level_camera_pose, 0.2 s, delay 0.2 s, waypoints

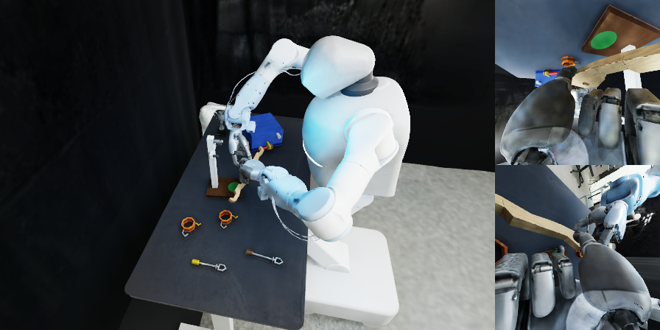R 4 852 953, 64 45 -62, 45 -88 -17, 34, tips -54 -72 198, -51 -113 199, -27 -76 98, -7 -80 92, 11 -87 83. L 1 856 895, -30 83 47, -82 -48 32, 49, tips -52 68 199, -53 129 200, -22 76 100, -3 78 94, 16 85 83. Camera 973, 0 67 74, 100 0 0
R501713488564545438545412483034t500500500i500500500m500500500r500500500l500500500 L500714474470583547418452532049t500500500i500500500m500500500r500500500l500500500

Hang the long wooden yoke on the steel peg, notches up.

R502713487564545438545412483034 L500714474470583547418452532002
